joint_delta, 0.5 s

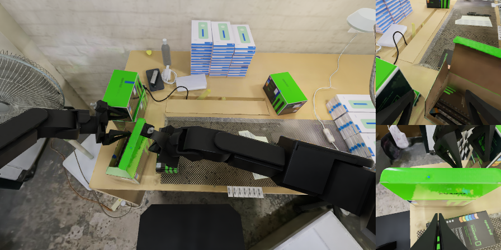R joints -31 17 75 -99 -34 6 41, 404 127 171, 15 75 -64, 98 -19 0, 2. L joints 24 -50 -46 76 28 -50 4, 503 233 145, 28 -80 -53, -95 -32 -2, 70. Torso joints 11. Base. Camera 217 23 647, 50 -1 -87, 0 -100 1

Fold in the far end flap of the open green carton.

R500500500500500500500501 L495507497492490506497501 B500500500
